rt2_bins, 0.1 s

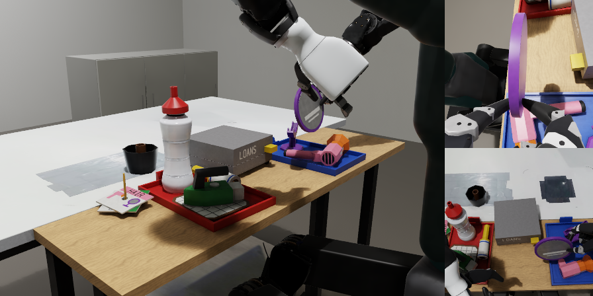R 365 -122 153, -30 63 -72, 95 9 -31, 7, tips 20 78 203, 16 109 200, 3 69 135, -20 76 137, -43 84 138. L 229 60 198, 24 -63 -74, -95 1 -32, 61, tips 4 74 186, 9 155 181, 20 97 133, 42 104 129, 65 111 125. Camera -164 746 349, 67 -68 -29, -72 -70 0

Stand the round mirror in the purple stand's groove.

0 135 121 131 120 120 137 255 128 128 128 128 128 128 128 128 128 128 128 128 128 128 128 128 128 128 128 128 128 75 128 128 128 128 128 128 128 128 128 128 128 128 128 128 128
